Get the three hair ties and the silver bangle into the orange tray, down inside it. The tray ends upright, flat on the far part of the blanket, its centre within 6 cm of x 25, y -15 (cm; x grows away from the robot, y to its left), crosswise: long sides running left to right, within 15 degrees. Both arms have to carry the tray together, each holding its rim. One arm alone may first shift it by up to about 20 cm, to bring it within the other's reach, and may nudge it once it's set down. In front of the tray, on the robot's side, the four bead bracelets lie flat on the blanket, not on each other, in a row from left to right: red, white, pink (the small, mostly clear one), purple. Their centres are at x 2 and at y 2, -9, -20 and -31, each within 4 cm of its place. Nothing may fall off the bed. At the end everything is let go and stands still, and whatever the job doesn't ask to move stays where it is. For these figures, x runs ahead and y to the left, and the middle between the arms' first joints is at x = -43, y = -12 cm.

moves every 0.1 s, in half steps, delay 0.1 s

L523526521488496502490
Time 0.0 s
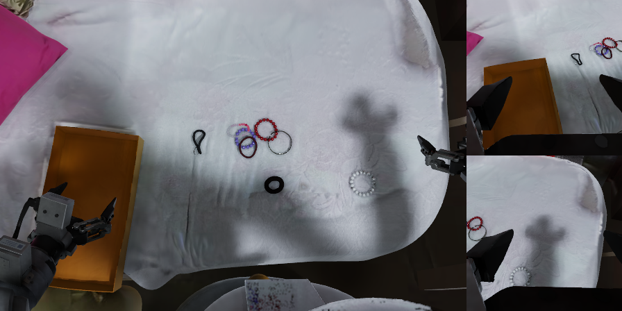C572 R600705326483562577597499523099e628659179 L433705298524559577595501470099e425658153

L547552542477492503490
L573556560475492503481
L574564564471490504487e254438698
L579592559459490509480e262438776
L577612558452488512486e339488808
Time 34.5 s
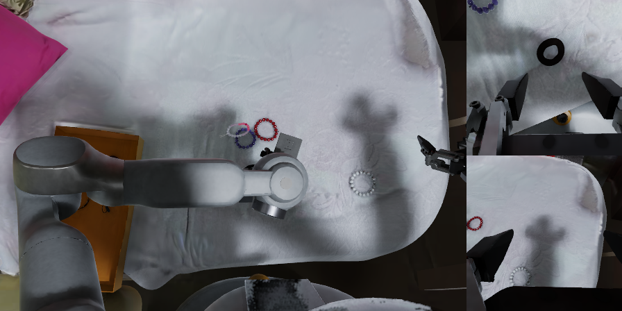C572 R600705326483562577597499523099e628659179 L522752307507598520594500466065e429663290

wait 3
L502542516500504500500
L508580535500508500500
L498584530
L496566518
L499542508
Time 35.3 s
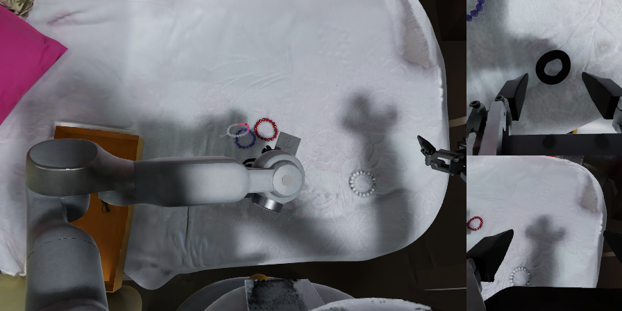C572 R600705326483562577597499523099e628659179 L523765313509598520593499463065e432666289

L498528504
L500512502500500502460
L498506498500500502460e503494504
L499502496500500500460
L498500500500500500462
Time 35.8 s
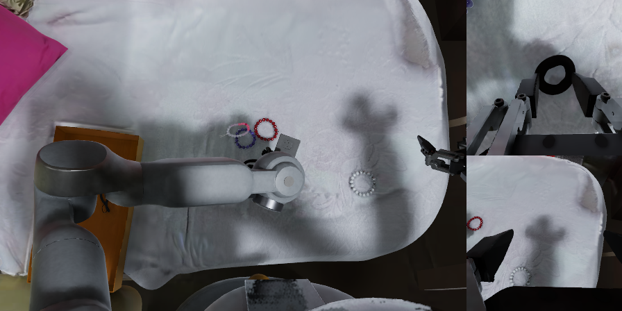C572 R600705326483562577597499523099e628659179 L523769313508598519593500463039e434667289

L500500500500502500462
L500500500500502500462
L498468500
L496434501
L485420504
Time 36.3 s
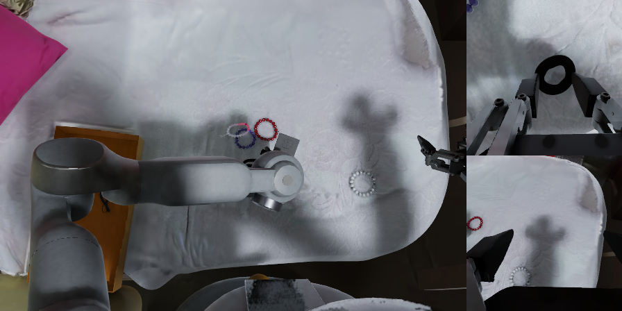C572 R600705326483562577597499523099e628659179 L522766313507598519593500463039e432665290

L469426502
L476458501
L500484500
L502498496
hold
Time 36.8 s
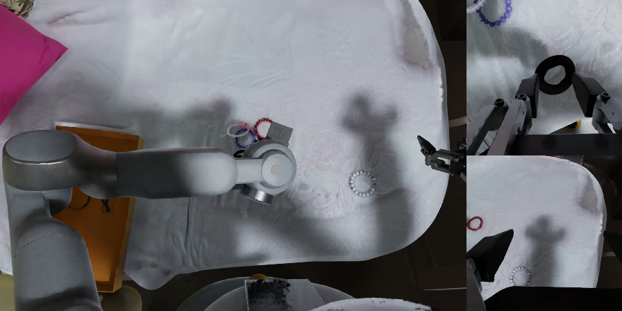C572 R600705326483562577597499523099e629659179 L518755314508598519593500463039e424659290

hold
L459490505500494500490
L416482509502490500490
Re529464506 L389474518502488500490
Re537452509 L387470514502488498490
R501504496 L381470517502486498490
L383472515502488498490
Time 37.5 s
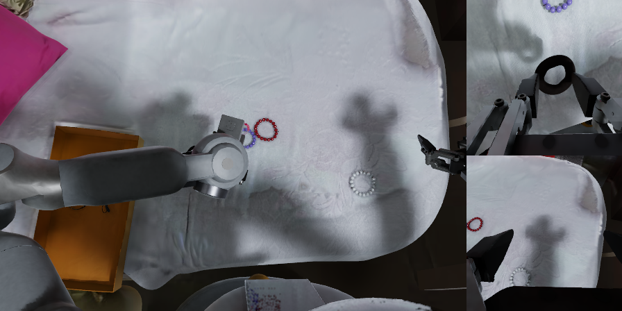C572 R600705326483562577597499523099e633653180 L493750317505598521596501473039e406652281

Re525464509 L383470517504488499490
Re532454514 L383470517502488498490
L383474517502488500490
L380476521504486501490
R462526509492500497486e534482551 L379482519502486498490
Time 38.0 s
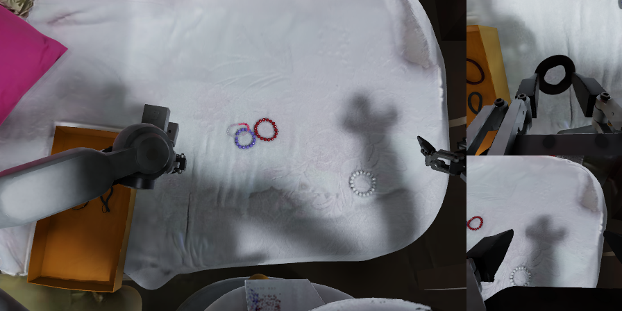C572 R600705326482562577597499523099e637648184 L461744321503597523599500484039e386639263

R423550518484498496486e553484602 L376486520502486500490
R387566518480494495473 L372492522504484502490
R383574519478494495480 L372496522504486501490
R376576520478494497470e471602615 L368502521502488500490
R378572526478496497479e467582631 L366508521502490500490
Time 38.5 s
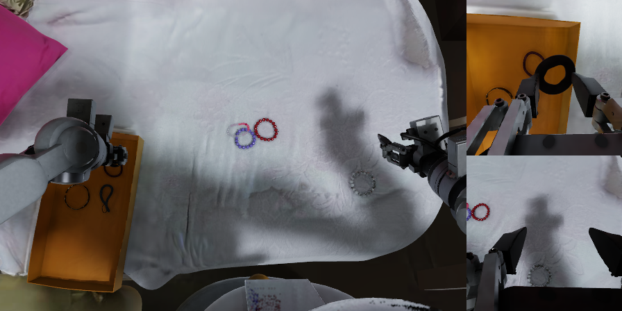C572 R579720331486574566597498523068e641655207 L429742325502597525600499496039e377630246

R378574524478494495471 L391546518502494502490
R382574525479494493480 L412584513
R384576523479496493481e448532651 L454604498
R388574526479494493489 L472598496
R396572525481496493494 L493572495
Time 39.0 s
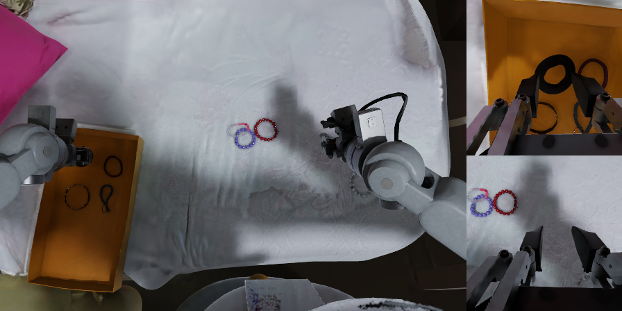C572 R549738337487586550597500526033e630670241 L409758329500596527600500499039e377631245

R406570526481498493500 L491548495
R431554517485498494500e441504585 L494524499500498500518
R460536515493498495500e462492562 L496512498500500500518
R485518508 L496504498500500500515
R496508501 L498502498498500500505
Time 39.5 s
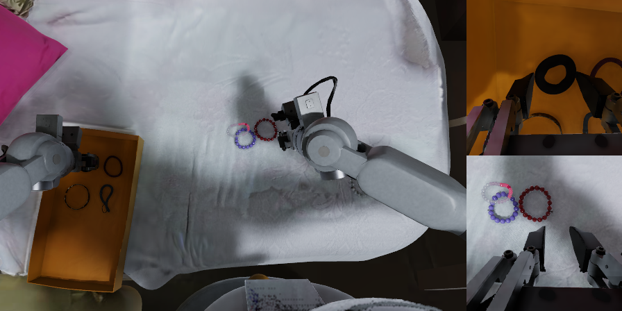C572 R530751342489592538596500528029e615674263 L409767328500596526600500499053e379635248

hold
hold
hold
hold
R487528521504496501500 L500460500
R476554541508490503500 L500420500
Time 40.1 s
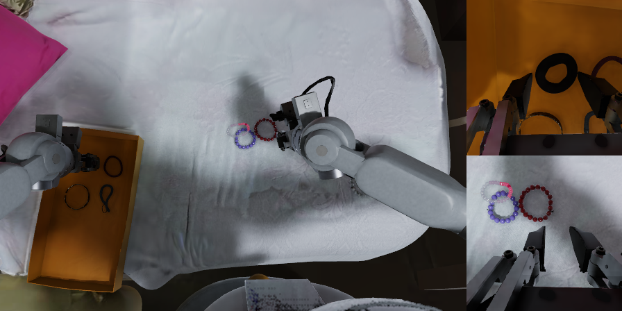C572 R529752343489591539596500529029e614673264 L408766328500597525600500499055e378634248

R485566536504494501500e479488534 L503390508
R498562532502498498500e481484540 L511382507
R499544524 L509400505
R502534514 L509420505
R501522510 L506458501
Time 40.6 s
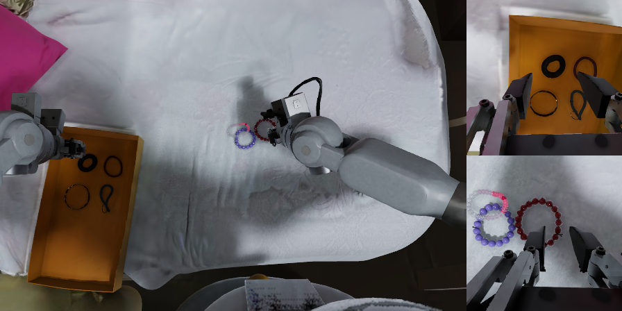C572 R525765351486590541594500533029e609672271 L408741328500597525600500500055e375626239

R499514508e496478528 L503484504
R501508504500500500471e501476526
R504500502502498498471
R504502499500500498482
R502502498500500498492
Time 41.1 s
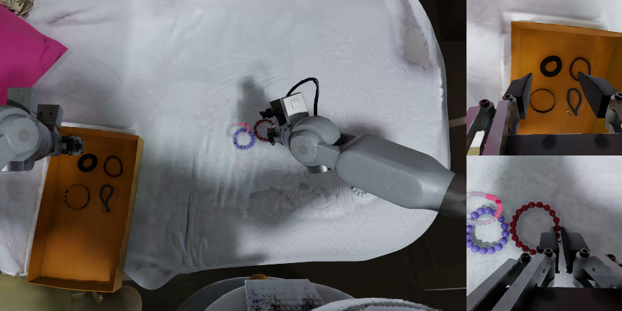C572 R525768352486590542595500533009e608670274 L408738328501597525600500499055e374625237

R500502498500500500492
R500502498500500500492
R498476498
R497450496
R476438495
R461442493e496472530
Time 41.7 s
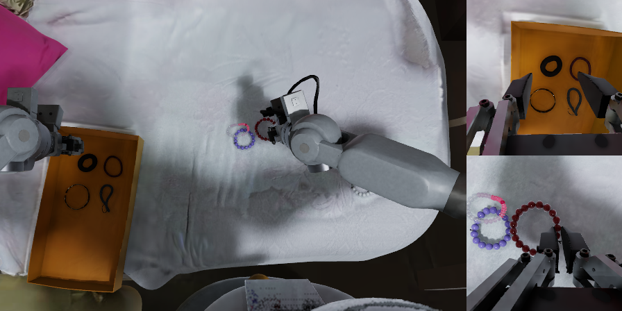C572 R525762351487590542595499532009e609669274 L408737328500597525600500499055e374625237

R469468492e494476528
R488488500
R501502496
hold
hold
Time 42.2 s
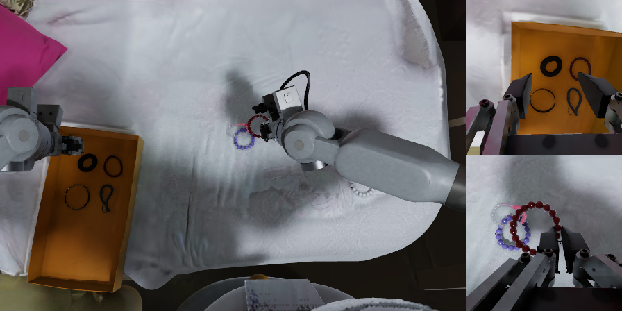C572 R520757350486590542595499533009e607666278 L408737328500597525600500499055e374625237

hold
R460500483
R418500467
R381502454
R381502454e414524523
R389518455e411522519
R398530463
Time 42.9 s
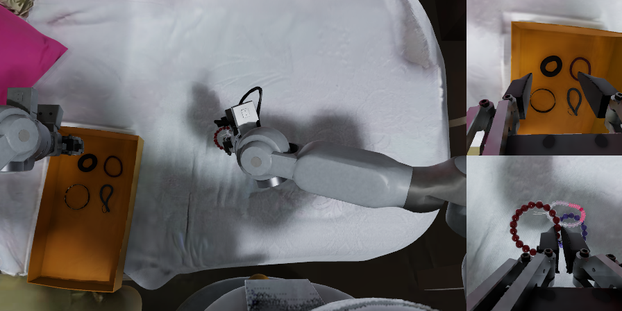C572 R497757341486590542595500532009e593672281 L408737328500597525600500499055e374625237

R443548476
R477556489
R504548501
R502532498
R502516500500500500518
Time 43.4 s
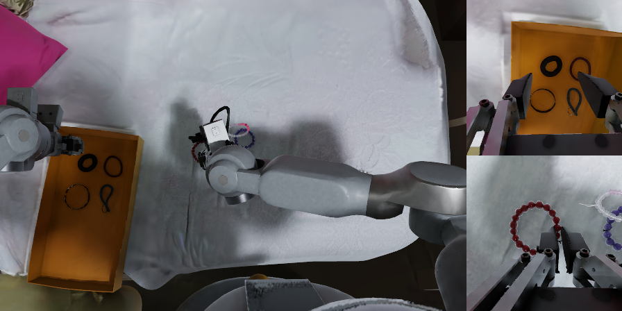C572 R485767337486590542595499533009e580676281 L408737328500597525600500499055e374625237

R500508500498500500518
R500504500500500500514
R500502502500500500505
Re499494506
hold
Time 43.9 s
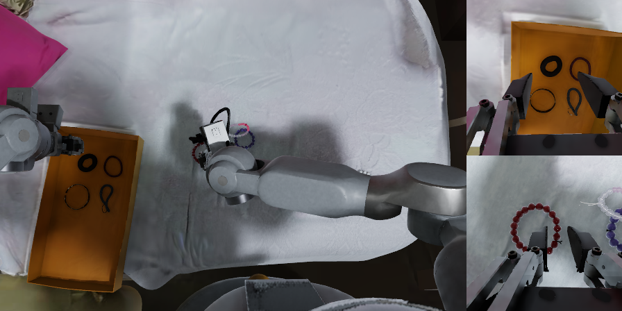C572 R486768337486590542595500533025e580676281 L408737328500597525600500499055e374625237

hold
hold
hold
R502464500500494500500
R504428501498488498500
R527420510498470498500
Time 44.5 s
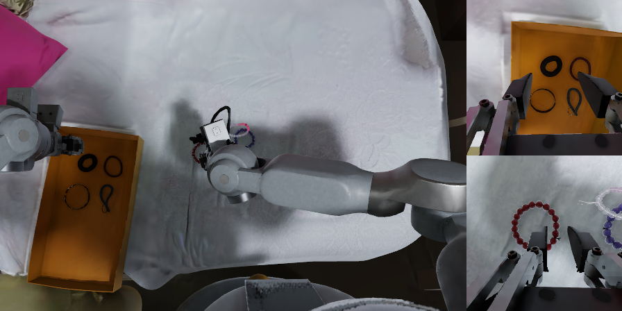C572 R486765337486590540594499535025e583673283 L408737328500597525600500499055e374625237

R547432512498454500500
R578462518498454498500
R577480514498454498500e580396533
R565492509499466496500e552404533
R555494513501476494500
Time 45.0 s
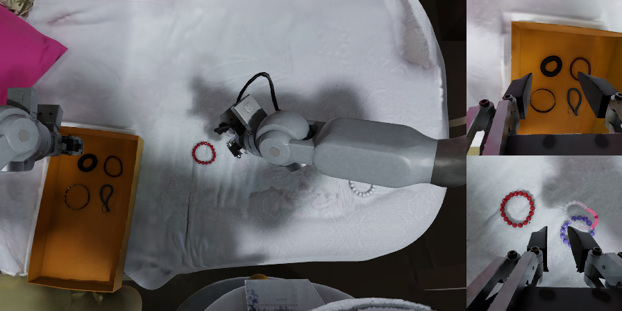C572 R500753340473591530574500567025e601656290 L408737328500597525600500499055e374625237

R524498501498488498500
R512500500
hold
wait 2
R481528510
R461554523
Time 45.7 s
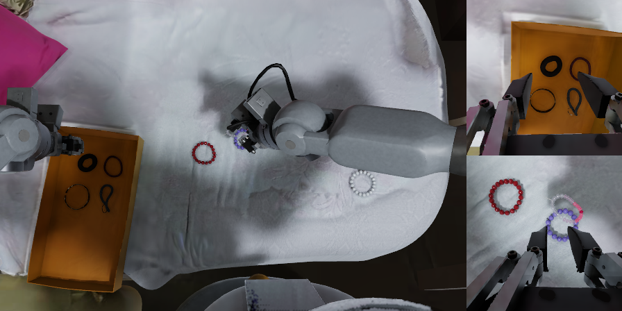C572 R503753341472592527568499573025e604649292 L408737328500597525600500499055e374625237

R463564523
R479562525e441502523
R491548519e455488522
R500532518
R502522512
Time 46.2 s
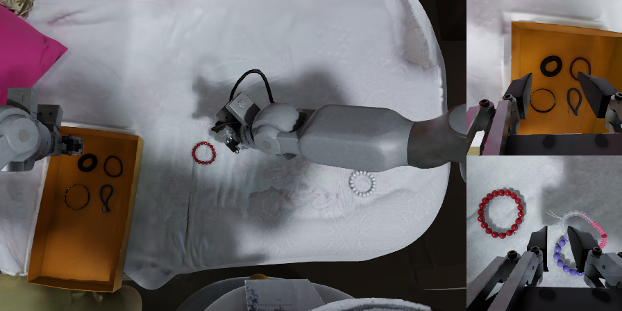C572 R495766345471592527568500573025e591651296 L408737328500597525600500499055e374625237

R497516508
R500510502500500500475e489490509
R500504502500500500475e493488507
R504502501502498498485
R502500502502500500493
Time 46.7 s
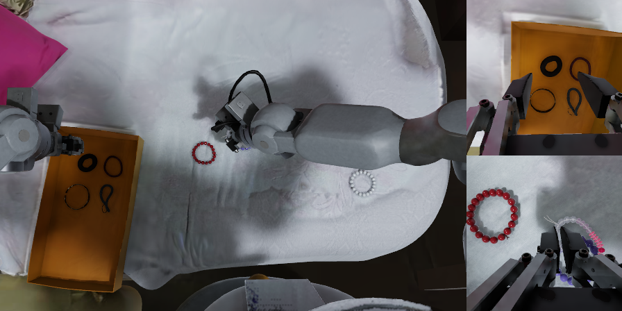C572 R495769347472592527568500573008e588651297 L408737328500597525600500499055e374625237

R500500500500500500493
R502500500500500500493
R504474501
R506448499
R516440498
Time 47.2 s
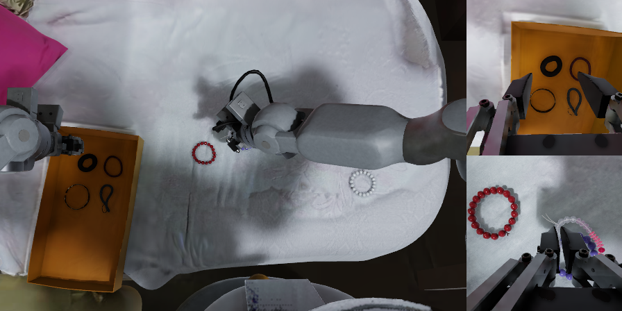C572 R496766346472592527568499573008e590649298 L408737328500597525600500499055e374625237

R528446489e537448509
R521472491e521462507
R506490499
hold
hold
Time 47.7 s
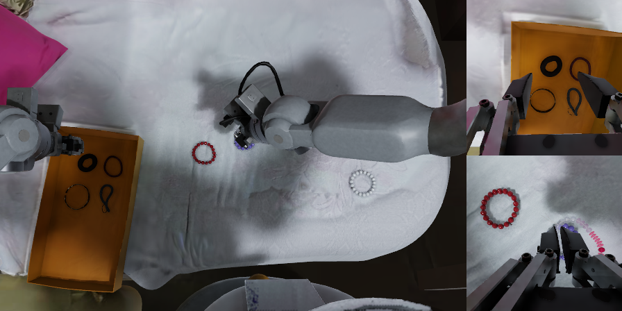C572 R500757345472592527568499573008e597641298 L408737328500597525600500499055e374625237

hold
R545500480
R590500461
R620508447
R617508439
R583532452
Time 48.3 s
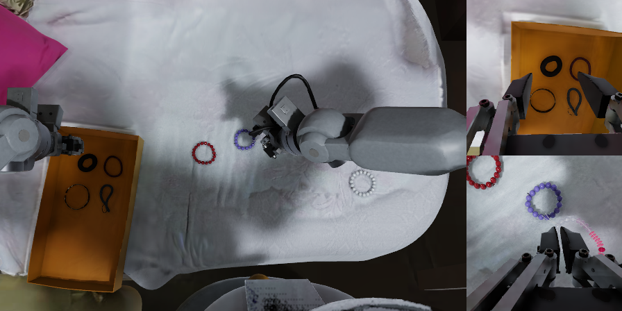C572 R519758338472592528568499573008e609639293 L408737328500597525600500499055e374625237

R546552472
R518546486
R514534498
R504516502500500500518
R500508500500500500518
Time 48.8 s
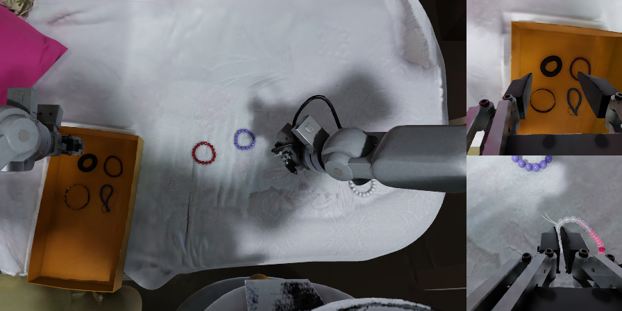C572 R528767333471592527568499573009e616640288 L408737328500597525600500499055e374625237

R500504502500500498514e493494507
R500502502500500500505e493494507
R501498504
R503500504
hold
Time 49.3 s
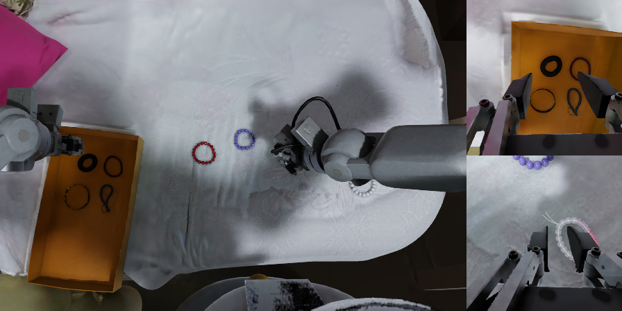C572 R528768333471592527568500573024e615640289 L408737328500597525600500499055e374625237

hold
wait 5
R498460500498504498500
R494422499497506496500
R447416507491516493500
R408434508485528490500
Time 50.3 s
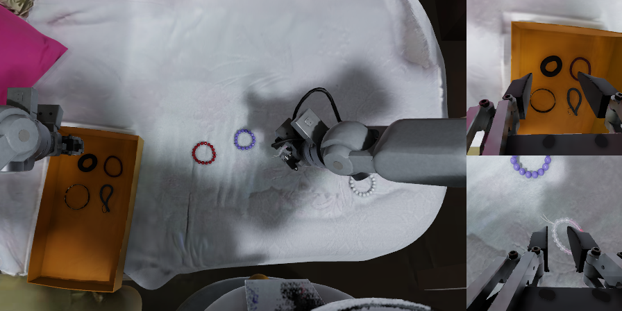C572 R528759333477594526572499569024e614636290 L408737328500597525600500499055e374625237

R388456508485524490500
R401478513487524490500e388506552
R430492511491518491500e408494540
R456492516495512493500
R487500510499508496500
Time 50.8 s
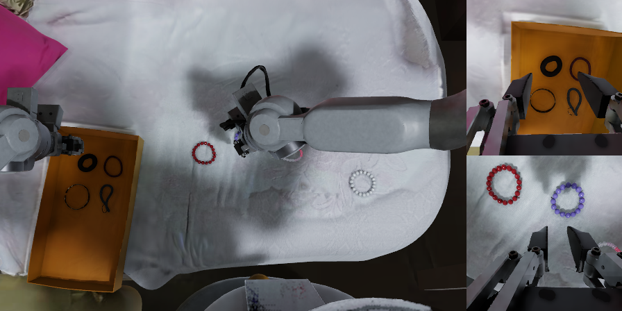C572 R505751334489598517585500553024e593637301 L408737328500597525600500499056e374625237

R497500506
hold
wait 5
R488540517500504500500
R476580531500510500500
R485582524498508500500
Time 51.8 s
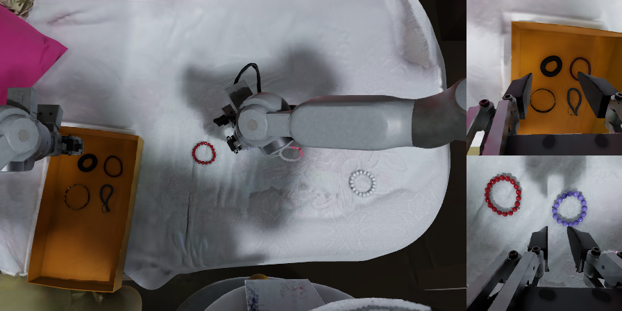C572 R502756337491598517587500549024e588640302 L408737328500597525600500499056e374625237

R500564518
R504540515
R501526506
R500512502500500498476
R502506500500500498476
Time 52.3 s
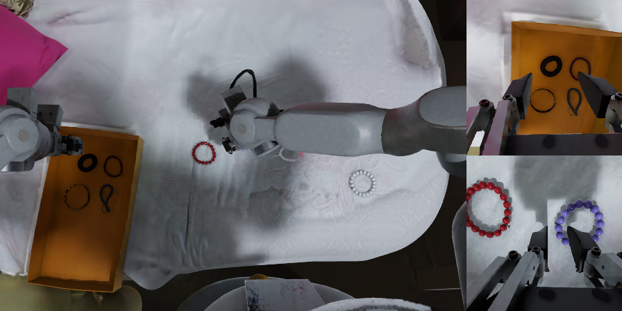C572 R500768340491598517588500547019e581647301 L408737328500597525600500499056e374625237

R500502500500500500486
R502502500500500500491
R502502500500500500491
R502502500500500500491
R504476499
R506450499
R518440500
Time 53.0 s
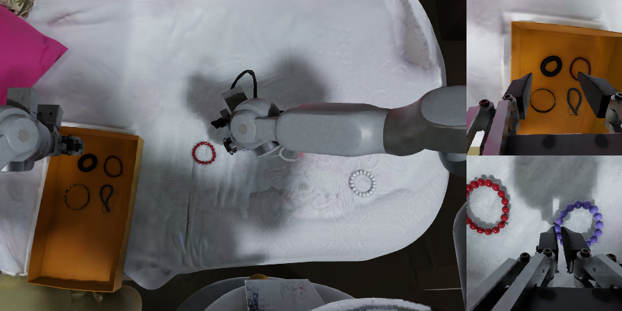C572 R502766340492598517589499546010e582646301 L408737328500597525600500499056e374625237

R529444498e539450509
R523470497e521466507
R504488501
R497498496
hold
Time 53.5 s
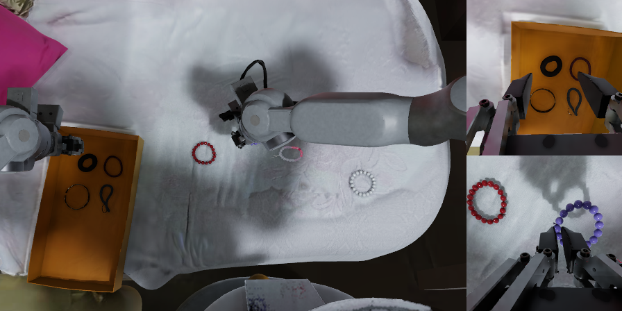C572 R506757340492598518588499547010e589639302 L408737328500597525600500499056e374625237

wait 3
R541500491
R587500485
R621502481
R622500476
R624500474
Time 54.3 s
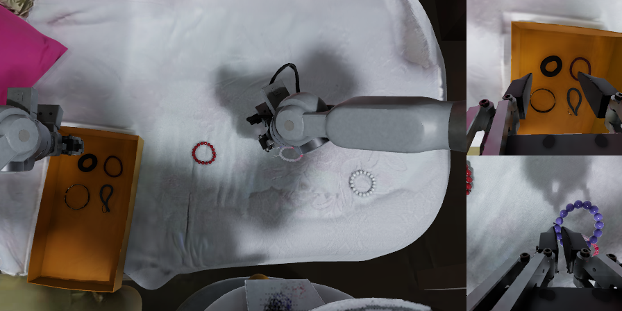C572 R524757338492598518588499547010e602635298 L408737328500597525600500499056e374625237

R624500474
R618510475
R614522476e562474458
R575538482e527490481
R539548491
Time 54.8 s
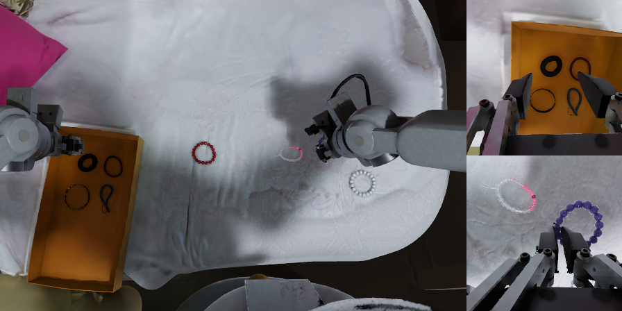C572 R553760332491598518588500547010e622629287 L408737328500597525600500499056e374625237

R513540496
R510530499
R504516502500500500518
R504508501500500500518e488492513
R502504500500500500514e489490511
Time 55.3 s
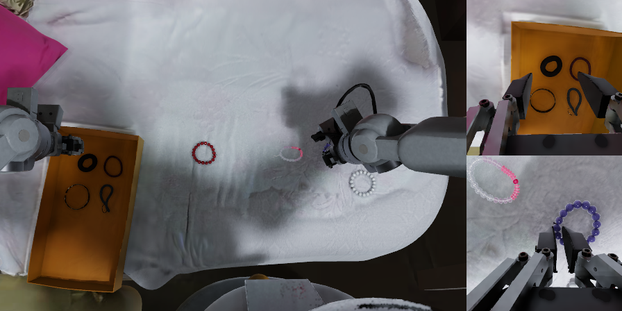C572 R556768331491598517588500547016e621631287 L408737328500597525600500499056e374625237

R504500502500500498505
hold
hold
hold
R504462499
R506422497
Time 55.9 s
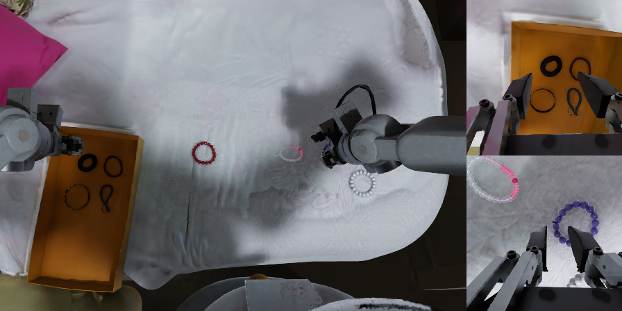C572 R557767331492598517588499547026e622629287 L408737328500597525600500499056e374625237

R532422474500518502500
R557442447500534502500
R577472423500538502500 L548510486502504500494
R577486419500536502500 L597520470504510501494
R575494421498534500500 L635530455502516498491
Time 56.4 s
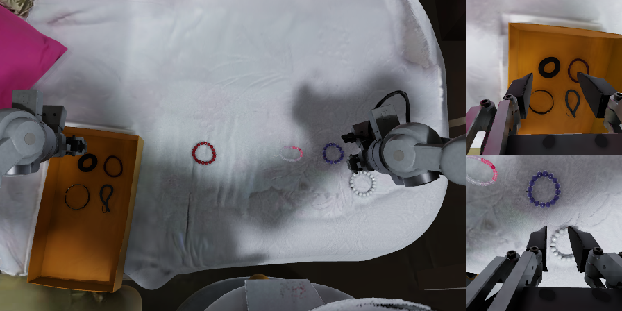C572 R572753321496598520597499524026e635621274 L413738327500596527600501498053e374625238

R566494430498532502500 L633530453502516500494
R545496447500522502500e537504432 L604522463500514498500
R533500462500514500500e525506449 L574516471500510498500
R510498483500508502500 L530508490
L513504492
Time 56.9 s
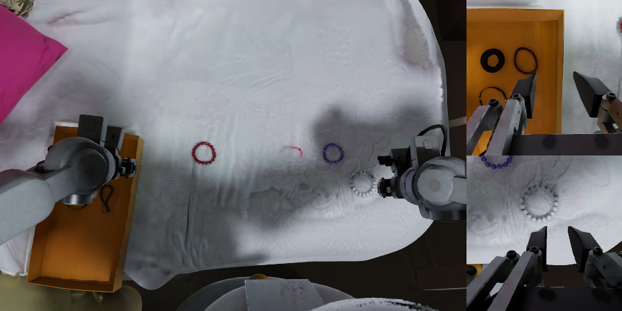C572 R586752307500598519600499503026e645621258 L438744320503596529599501488046e377631245

hold
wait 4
R499528520500498500500 L503526504
R501556540 L507550511
R507566541500498498500 L502564512500500502500
R510562532 L496562518
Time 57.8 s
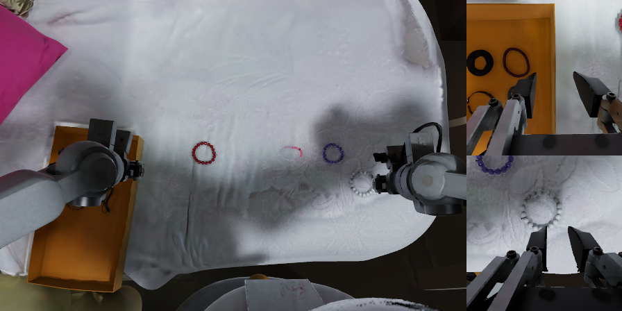C572 R584759312499598519600500504026e643624262 L440750321503595530599501487046e378634249

R508546517 L496550514
R507532511e491526505 L494536511
R503522508e496520499 L497526508
R501516504 L497522506
R501506504500498500474 L498512504500500502460
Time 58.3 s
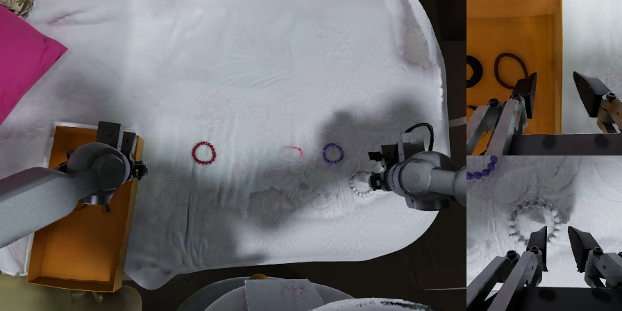C572 R585768315500598519600500503026e639630267 L440760324502595530599502487046e381638254

R502502502500498500474 L498504502502500502460
R502502502500500498484 L502502500500500500466
L502502496500500500486
hold
hold
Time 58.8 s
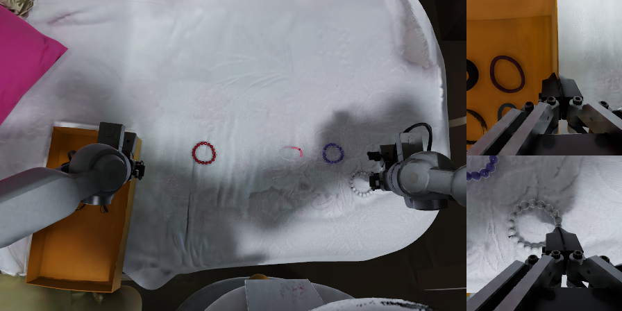C572 R585769315500598519600499504000e639630267 L439761324501595530599503487003e382639254

hold
R498474502
R496448501
R475440507
R459448509
R469470506 Le501492508
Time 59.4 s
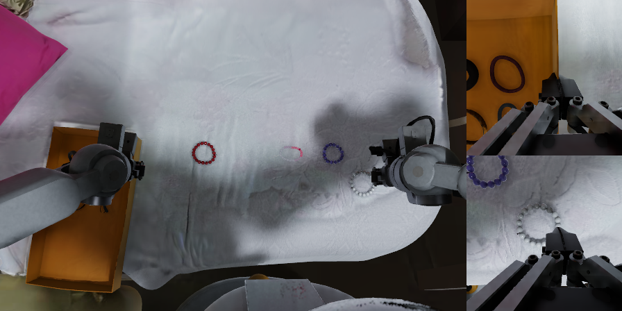C572 R584760316501598519600498503000e641627266 L439761324501595531599503487003e382639254

R487488504e503504492 Le501492508
Re505506491
hold
hold
hold
